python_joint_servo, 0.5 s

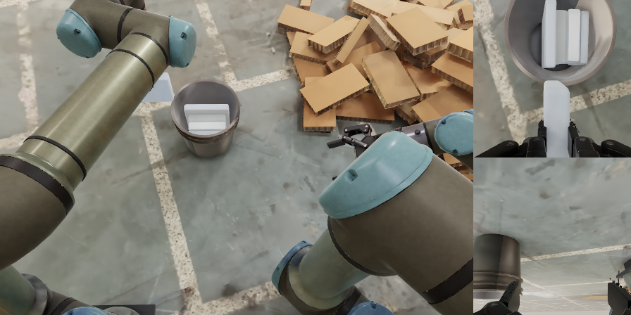R joints 43 -86 121 -77 -55 -153, 380 -247 202, 0 84 -54, -100 0 0, 87. L joints 70 -78 91 -103 -90 251, 583 192 280, -1 0 -100, -100 0 1, 22. Camera -4 -18 1017, 44 0 -90, -1 -100 0
right.servo_j([0.747, -1.501, 2.121, -1.342, -0.956, -2.666])
right.gripper.move(0.087)
left.servo_j([1.225, -1.355, 1.584, -1.803, -1.571, 4.375])
left.gripper.move(0.022)

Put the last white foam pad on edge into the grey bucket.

left.servo_j([1.061, -1.190, 1.377, -1.738, -1.585, 4.219])
left.gripper.move(0.000)
